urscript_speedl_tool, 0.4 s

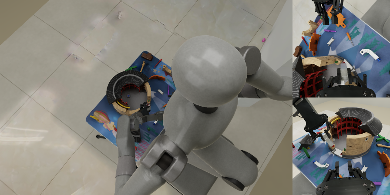R 138 1307 407, -94 33 -4, -4 0 100, 22. L 7 1312 346, 37 78 51, 19 47 -86, 16. Camera 1431, 0 95 30, 100 0 0

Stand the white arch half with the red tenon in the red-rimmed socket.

speedl(in_tool([0.002, 0.000, 0.001, 0.01, -0.01, -0.02]), a=5) # right
rq_move(177) # right
speedl(in_tool([-0.025, -0.032, 0.062, -0.22, -0.53, -1.14]), a=5) # left
rq_move(255) # left
